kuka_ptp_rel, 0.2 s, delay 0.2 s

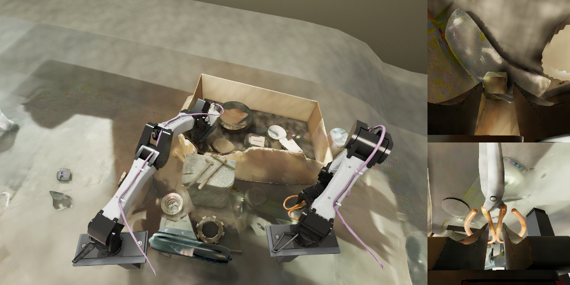R joints -37 127 32 3 -5 33, 165 -392 103, 2 8 -100, -94 -34 -5, 22. L joints -29 171 139 -32 -1 19, 531 30 115, 40 -21 -89, -71 -69 -15, 50. Camera -197 -6 1133, 56 -3 -83, -5 -100 0

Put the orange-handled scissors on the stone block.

R: PTP_REL {A1 8.47, A2 -11.66, A3 2.07, A4 -13.30, A5 0.29, A6 6.92}
R: GRIP(0.0)
L: PTP_REL {A1 -0.07, A2 -5.16, A3 -4.24, A4 -1.10, A5 -0.11, A6 -0.15}
L: GRIP(49.7)
